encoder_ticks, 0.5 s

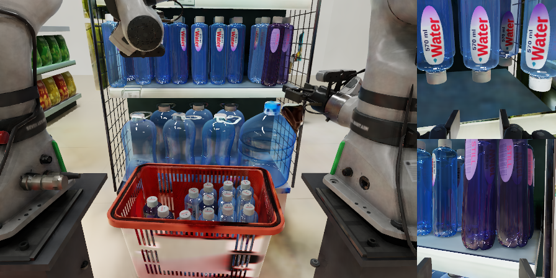R joints 75 -67 -132 -157 99 128 149, 442 -311 558, 91 39 11, 39 -92 0, 89. L joints 15 -22 -59 -164 117 111 13, 474 194 776, 96 24 14, -24 97 0, 46. Camera -424 -1 735, 92 -3 -39, -3 -100 1
2903,1291,545,263,3170,3506,3740,89,2217,1795,1374,177,3382,3315,2198,46

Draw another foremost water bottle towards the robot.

2903,1291,545,263,3170,3506,3740,89,2235,1819,1375,191,3397,3318,2203,45
